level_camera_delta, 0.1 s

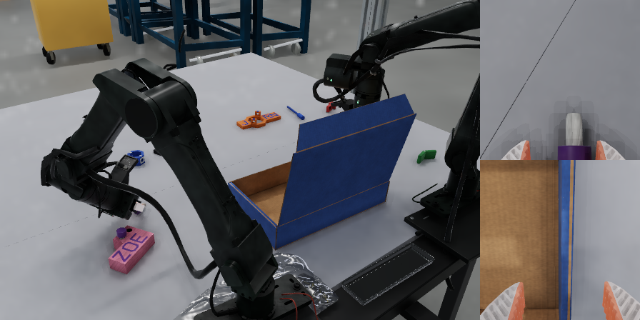R 289 514 931, 0 100 2, 85 -1 52, 45. L -248 601 810, 31 71 63, 88 3 -47, 37. Camera 625, 0 51 86, 100 0 0

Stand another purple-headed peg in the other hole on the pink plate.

R500500500500500500501 L506508500498500497501
